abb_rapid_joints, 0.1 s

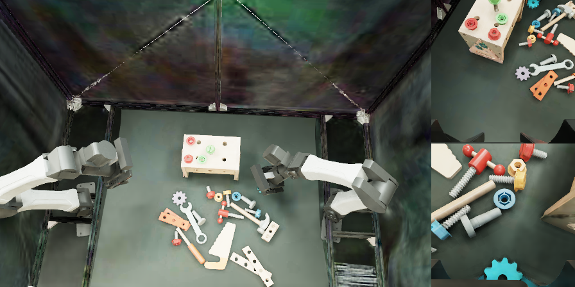R joints -22 80 37 -25 -27 -49, 98 -214 13, -21 53 -82, 93 37 0, 49. L joints 10 55 71 -70 0 0, 65 274 224, 19 -55 -81, -94 -34 0, 48. Camera -274 -38 1347, 38 1 -93, 2 -100 0
T_ROB_R: MoveAbsJ [-22.3,79.9,37.4,-25.3,-27.5,-48.8], vmax, fine, tool0;
T_ROB_R: g_MoveTo 49.3;
T_ROB_L: MoveAbsJ [10.3,55.1,70.8,-70.0,0.4,0.1], vmax, fine, tool0;
T_ROB_L: g_MoveTo 48.0;

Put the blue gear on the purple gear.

T_ROB_R: MoveAbsJ [-22.1,77.7,37.6,-25.4,-27.4,-48.6], vmax, fine, tool0;
T_ROB_R: g_MoveTo 6.8;
T_ROB_L: g_MoveTo 48.9;
